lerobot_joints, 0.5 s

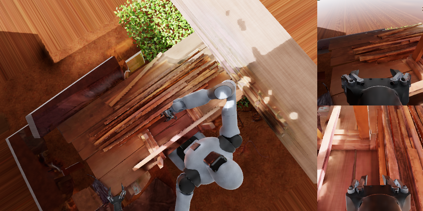R joints -121 -65 68 108 92 -15 -20, 410 29 117, 5 52 -85, 99 -12 -2, 44. L joints 147 -40 -119 -88 -54 16 67, 274 627 277, 75 -31 -59, -38 -92 0, 90. Camera 377 91 1531, 10 -9 -99, -67 -74 -1
{"right_j1.pos": -121.3, "right_j2.pos": -64.8, "right_j3.pos": 68.2, "right_j4.pos": 108.1, "right_j5.pos": 92.3, "right_j6.pos": -14.6, "right_j7.pos": -19.6, "right_grip.pos": 49, "left_j1.pos": 147.2, "left_j2.pos": -39.6, "left_j3.pos": -118.7, "left_j4.pos": -88.2, "left_j5.pos": -54.2, "left_j6.pos": 16.2, "left_j7.pos": 67.1, "left_grip.pos": 100}

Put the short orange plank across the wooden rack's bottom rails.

{"right_j1.pos": -124.5, "right_j2.pos": -62.5, "right_j3.pos": 61.9, "right_j4.pos": 83.0, "right_j5.pos": 79.4, "right_j6.pos": -10.0, "right_j7.pos": -43.5, "right_grip.pos": 51, "left_j1.pos": 147.2, "left_j2.pos": -39.6, "left_j3.pos": -118.7, "left_j4.pos": -88.2, "left_j5.pos": -54.2, "left_j6.pos": 16.2, "left_j7.pos": 67.1, "left_grip.pos": 100}
